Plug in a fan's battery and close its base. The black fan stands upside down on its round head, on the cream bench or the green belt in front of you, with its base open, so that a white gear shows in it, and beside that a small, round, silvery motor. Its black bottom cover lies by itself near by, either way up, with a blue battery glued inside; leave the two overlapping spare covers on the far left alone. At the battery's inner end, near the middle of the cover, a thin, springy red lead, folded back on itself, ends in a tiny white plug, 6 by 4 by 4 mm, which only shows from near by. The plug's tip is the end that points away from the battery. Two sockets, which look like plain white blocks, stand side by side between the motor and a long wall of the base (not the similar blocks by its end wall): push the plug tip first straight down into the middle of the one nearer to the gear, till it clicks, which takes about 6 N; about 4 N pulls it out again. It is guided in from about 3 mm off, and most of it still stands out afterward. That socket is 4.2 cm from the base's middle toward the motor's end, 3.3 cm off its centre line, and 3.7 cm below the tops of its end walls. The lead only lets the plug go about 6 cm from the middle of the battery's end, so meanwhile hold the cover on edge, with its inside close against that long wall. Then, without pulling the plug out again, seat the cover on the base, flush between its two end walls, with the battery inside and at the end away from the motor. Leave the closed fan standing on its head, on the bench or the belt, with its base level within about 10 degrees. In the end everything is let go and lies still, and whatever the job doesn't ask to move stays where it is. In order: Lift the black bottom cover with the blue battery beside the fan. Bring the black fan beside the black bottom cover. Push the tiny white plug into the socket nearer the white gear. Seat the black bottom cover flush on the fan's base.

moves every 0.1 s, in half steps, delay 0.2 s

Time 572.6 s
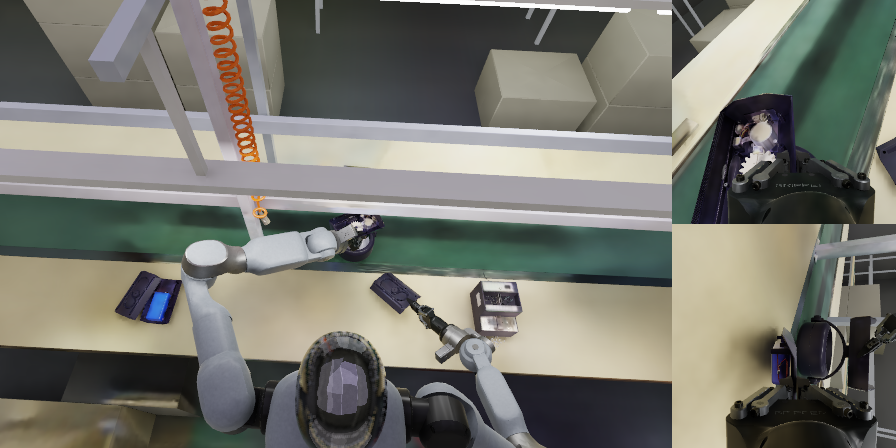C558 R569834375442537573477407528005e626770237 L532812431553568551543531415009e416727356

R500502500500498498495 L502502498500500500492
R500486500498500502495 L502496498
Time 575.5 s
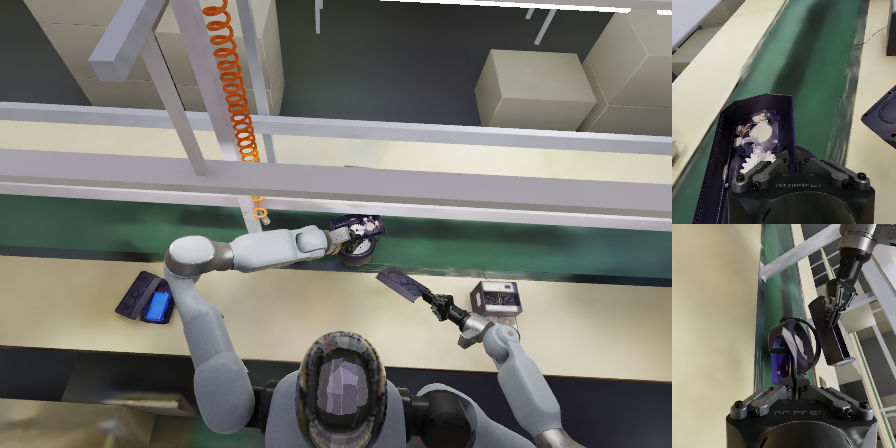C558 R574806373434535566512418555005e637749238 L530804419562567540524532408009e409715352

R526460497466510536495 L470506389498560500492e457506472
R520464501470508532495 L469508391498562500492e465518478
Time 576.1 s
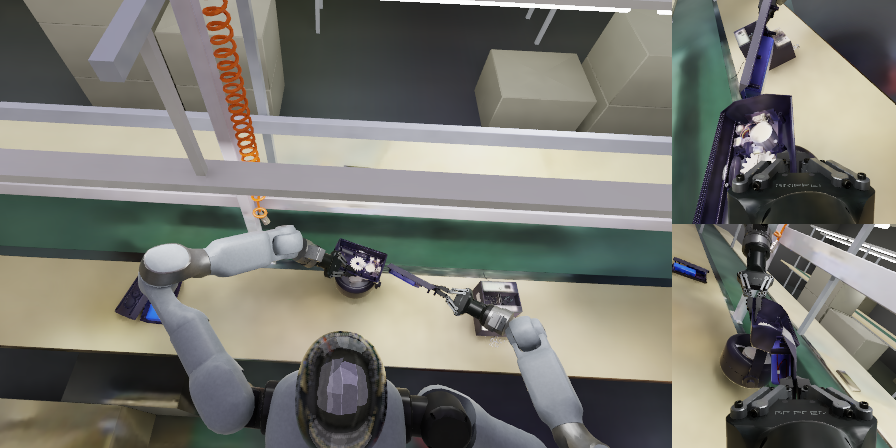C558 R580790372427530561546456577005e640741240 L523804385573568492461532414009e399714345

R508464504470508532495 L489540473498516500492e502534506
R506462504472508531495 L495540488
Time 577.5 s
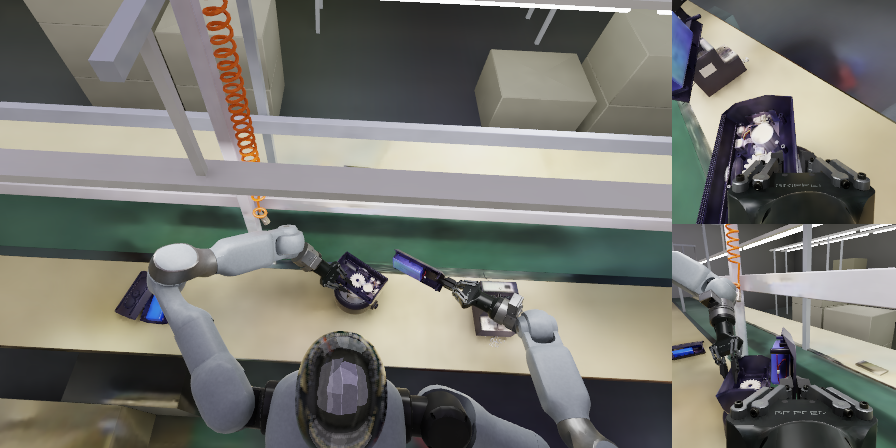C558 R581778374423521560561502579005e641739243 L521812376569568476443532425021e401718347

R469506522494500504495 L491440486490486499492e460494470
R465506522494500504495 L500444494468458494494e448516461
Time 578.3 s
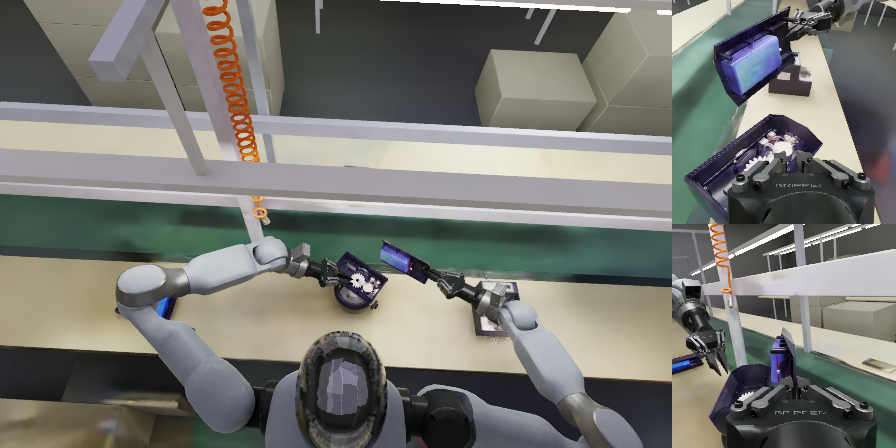C558 R571780382423520560563511577005e646729257 L519796377584554499508486401014e384723332

R465514518494500504495 L532468502434440465500
R467516518492500504495 L531478510432440463500
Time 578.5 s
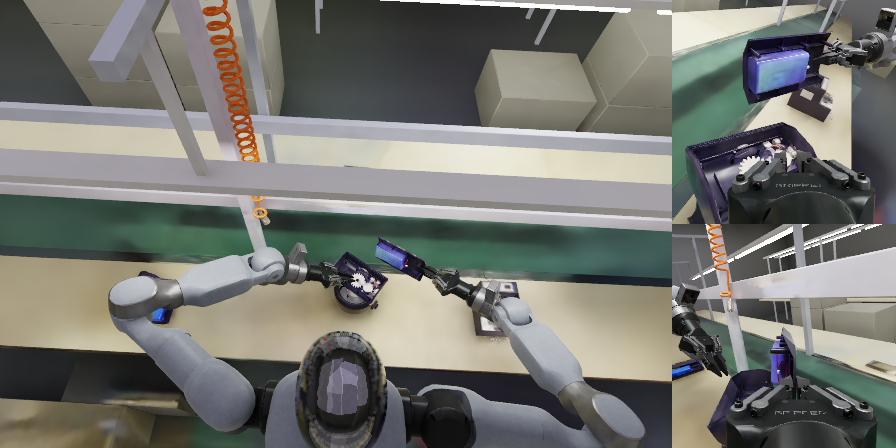C558 R568780384422518560562513577005e647725261 L520794378586551508528468409014e381727328

R465516518492500504495 L531474512434440461500
R467514518494500504495 L535476510434440459500e505562490
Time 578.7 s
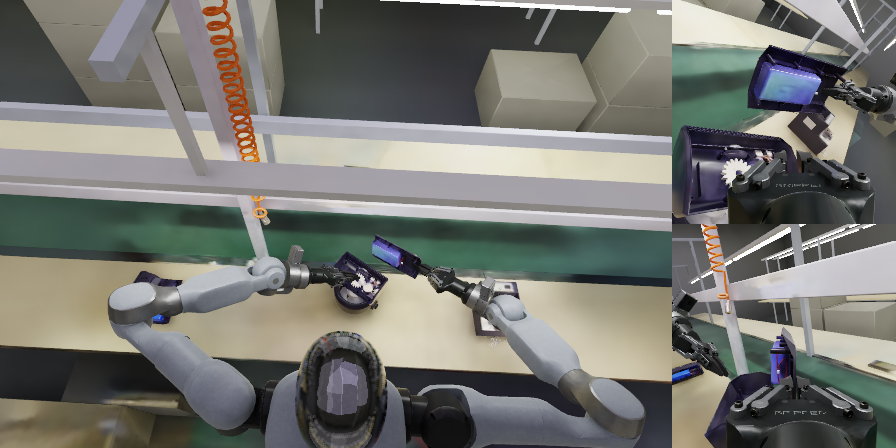C558 R565780387422518560563515577005e647720268 L523791378589542517541443429014e379730326

R467514518494500504495 L539478510432442459500e516572497
R467512520494500504495 L555482519433448451500
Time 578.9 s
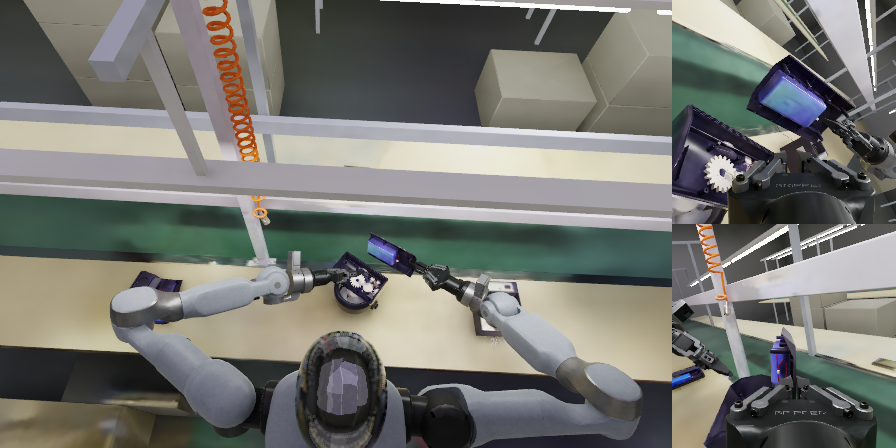C558 R561781389422518560562519576005e647715276 L527788381589533532544418464014e379736325

R467512522 L566484533437452445500
R473510515496500502495 L556498531452462454500
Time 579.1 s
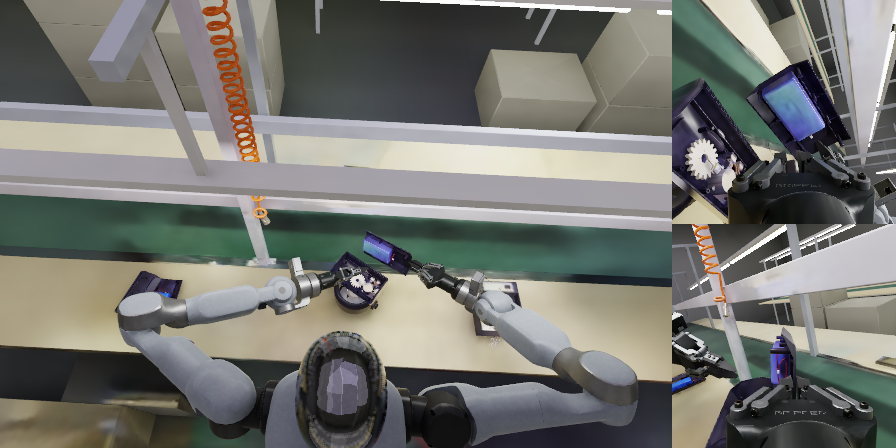C558 R557782391422517560562521575005e646713282 L532785383586529543534406495014e382744325

R479506511 L540500532468472468500e551606487
R490504506 L519502519483486483500e529574481
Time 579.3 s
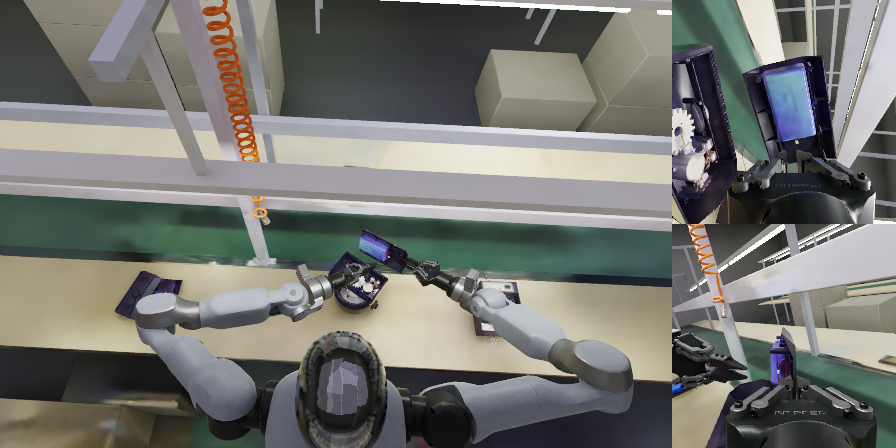C558 R554783393422517560562523575005e645711287 L539784386583523551514403520014e388753328

R496502502 L502502508494496494500
L496498506
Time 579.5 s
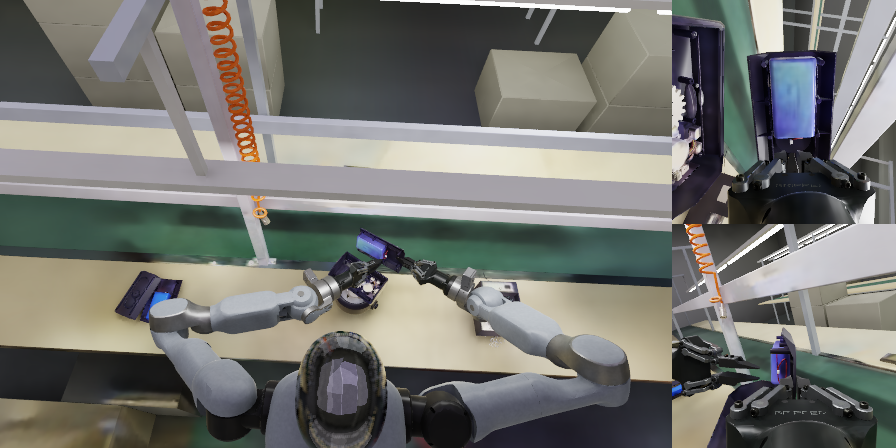C558 R553784394422518560562524575005e644711289 L542784388581520555504404528014e392761328

L498498502
L498498504
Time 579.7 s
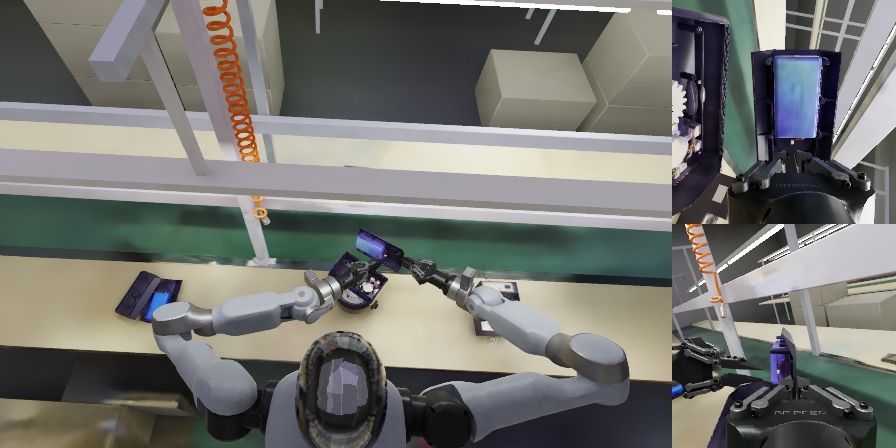C558 R553784394421518559562524575005e644711290 L543784388581519556501405531014e393764326

L498498504
hold
hold
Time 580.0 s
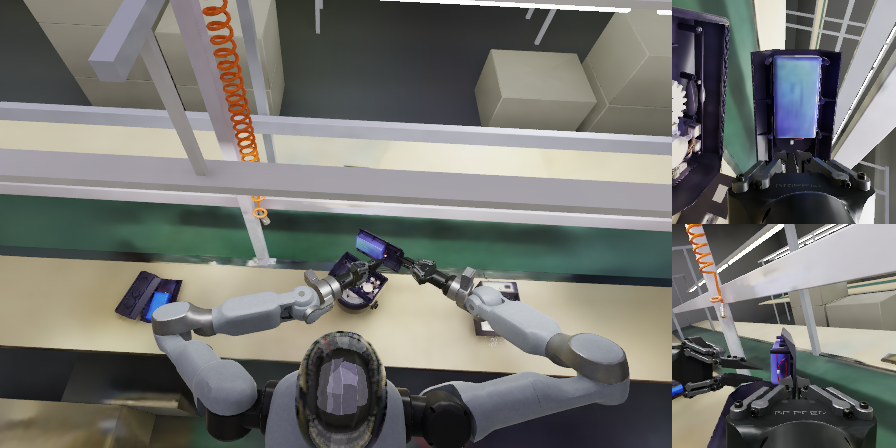C558 R553784394421518559562524575005e644711290 L543784388581519556501405531014e393764326

hold
L502502506
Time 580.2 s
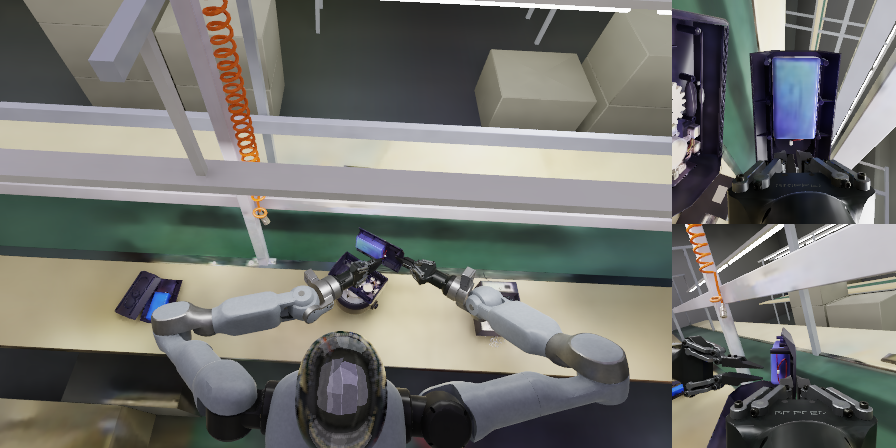C558 R553784394421518559562524575005e644711290 L543784389581519556501405531014e393764326

L507502514
L511502517e517536489
L513500515502500500500e521546483
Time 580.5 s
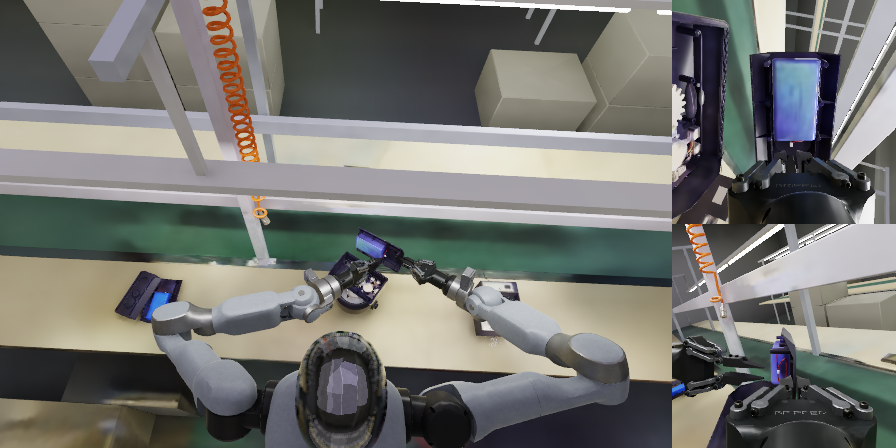C558 R553784394421518559562524575005e644711290 L543784389580520556502405531014e393764326

L513506511
L512506509
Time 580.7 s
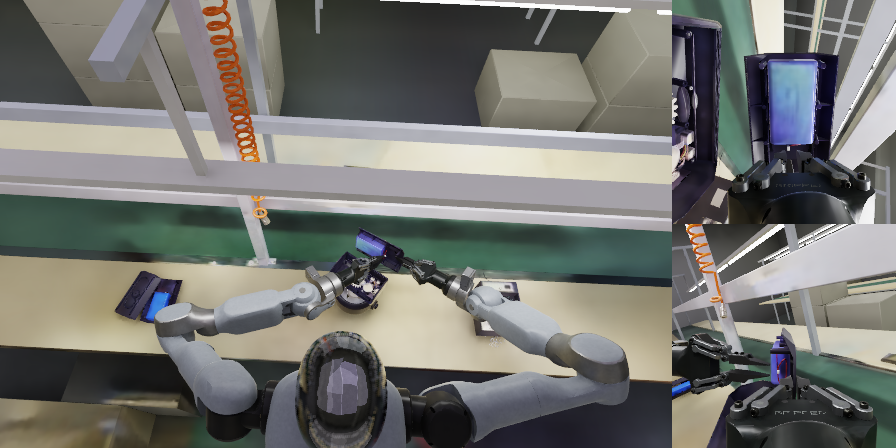C558 R553784394421518559562524575005e644711290 L544784391581519556502405530014e394766326

L510504507e517532487
L508504506e517538481
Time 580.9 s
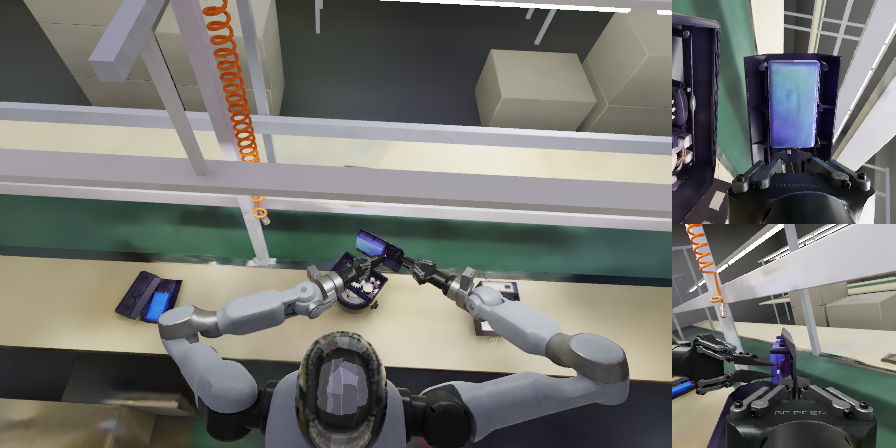C558 R553784394421518559562524575005e644711290 L545784393580519556502405530014e396770325

L504504502
hold
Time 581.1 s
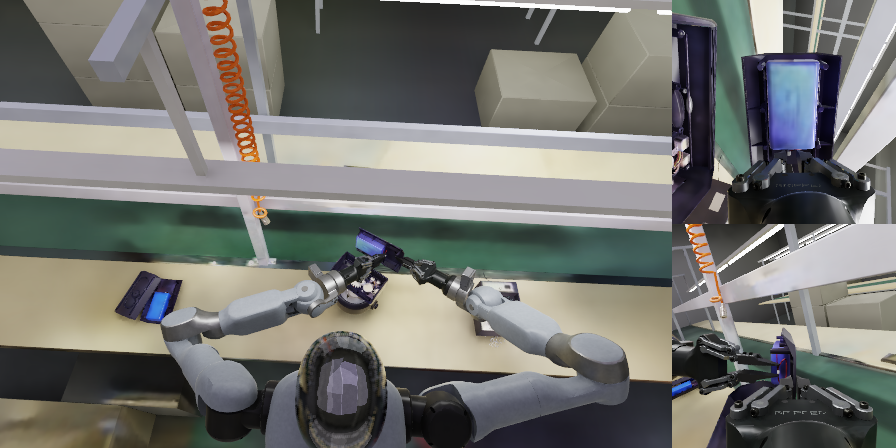C558 R553784394421518559562524575005e644711290 L546785393580519556502405530014e398772324

L502500498500500500486
L502500498500500500486
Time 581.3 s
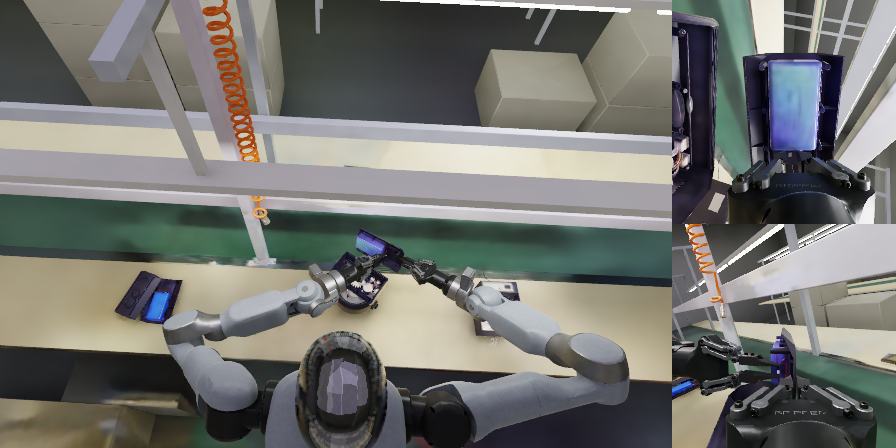C558 R553784394421518559562524575005e644711290 L546785394580519556502405530014e398774323

L502500498500500500493
hold
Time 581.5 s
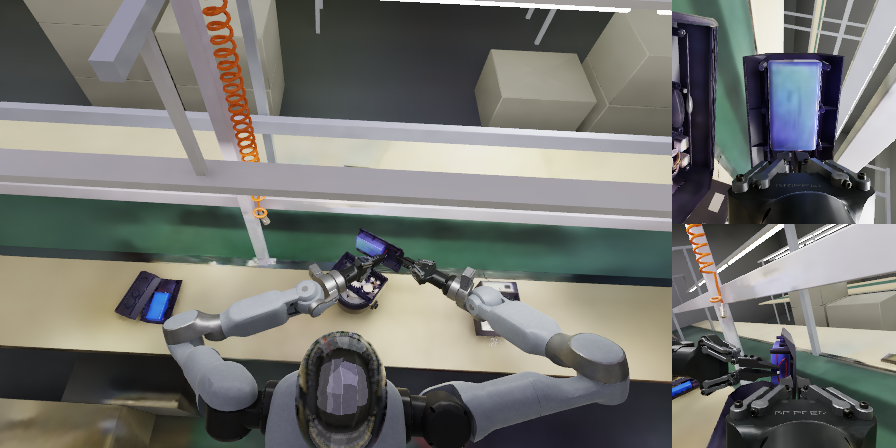C558 R553784394421518559562524575005e644711290 L546785394580519556502405530005e399774323

hold
hold
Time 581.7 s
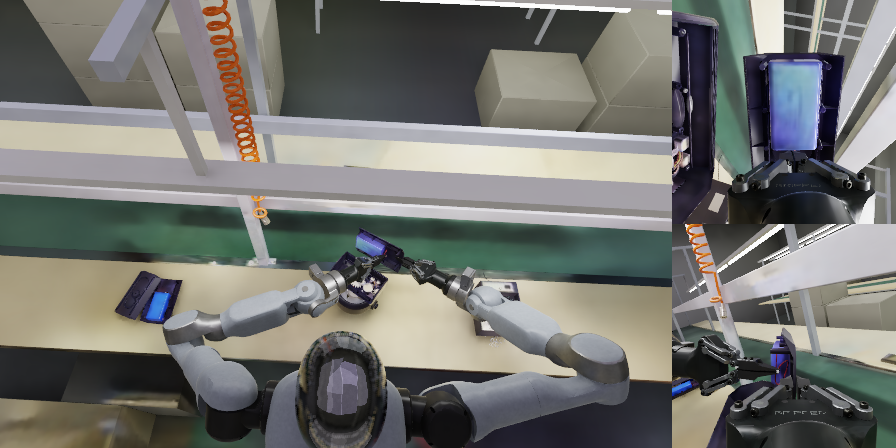C558 R553784394421518559562524575005e644711290 L546785394580519556502405530003e399774323

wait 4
L494498494504502506498
R500504500502500498495 L485496489511504511498
R500506500504498496495 L479498485521508523498e478480497
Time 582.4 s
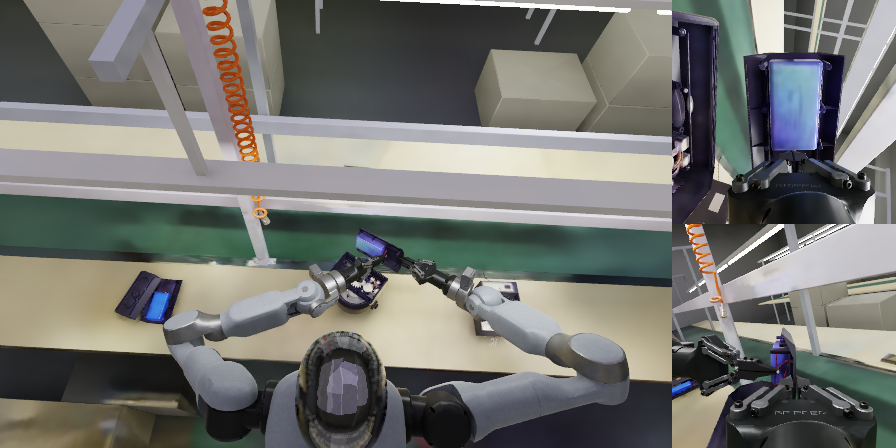C558 R553784394421518559562524575005e644711290 L546785393580520556502405530003e398774323

R500508498506498494495 L477502483530512533498e476472503
R500510498506496492495 L485504487534514538498
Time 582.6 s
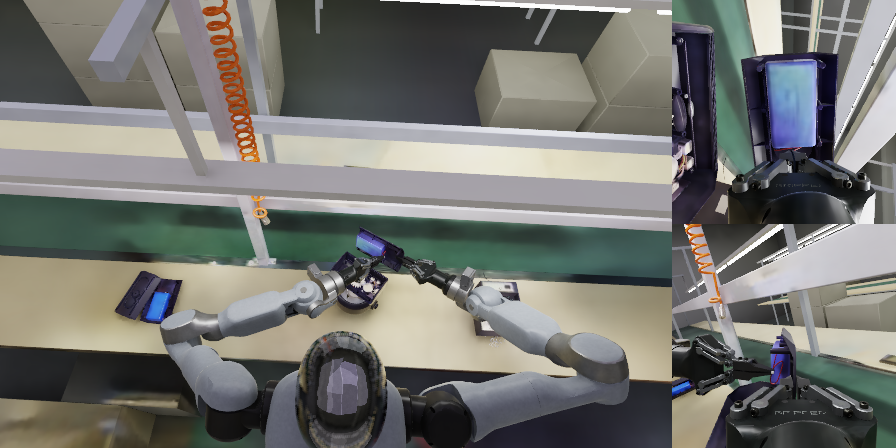C558 R553784395422517560562524575005e644711290 L545785393580520556506404527003e397773323

R500510500506496492495 L494510490536516542498
R500510500506496492495 L498516490536516544498
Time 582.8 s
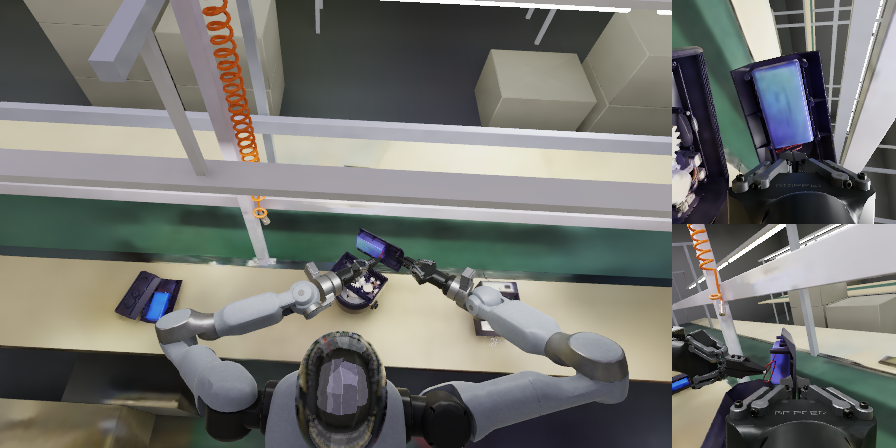C558 R553785395422518560562521575005e644711291 L542786391579525555522403512003e395769324

R502510500506498492495e504510494 L496516492536514542498
R502510498506498492495e504512492 L498516492534516542498e507478524
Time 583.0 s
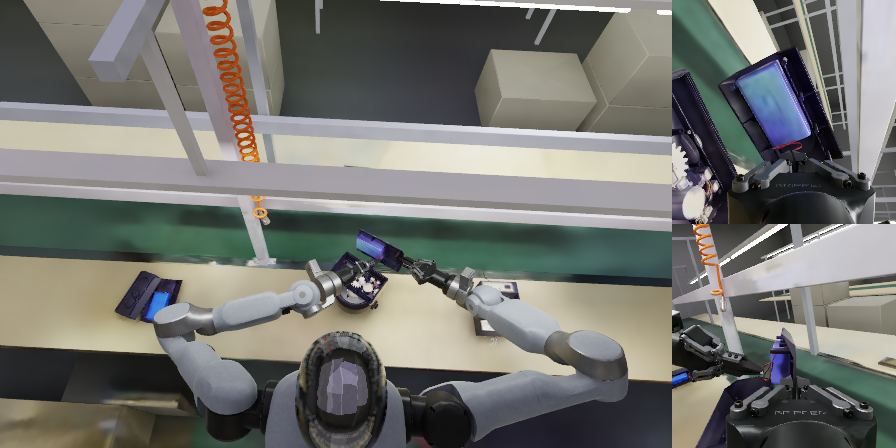C558 R553785395422519559562518577005e644710291 L542787391578530555537407498003e394765327

R502506500506498494495 L498516492534516542498e509482524
R500508500506496494495 L498514492536514542498
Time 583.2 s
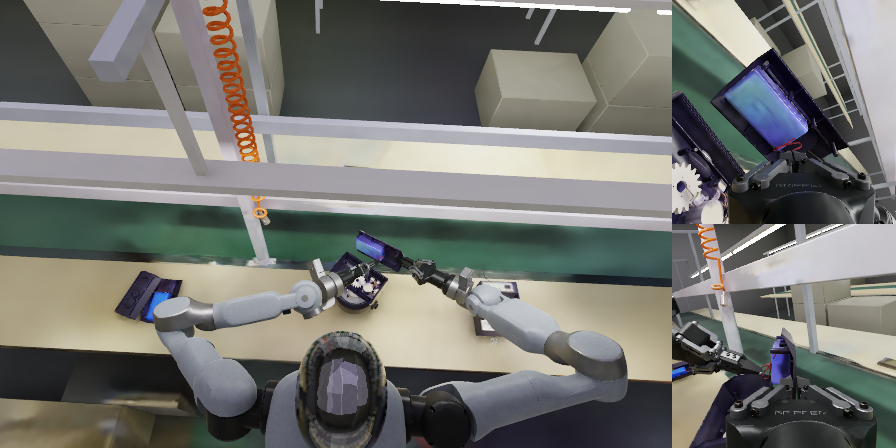C558 R553786395422520559562515577005e644711291 L541788390576534555548413487003e394762329

R500508502506496492495 L499516490536516542498
R502508500506498492495 L499516488536516542498
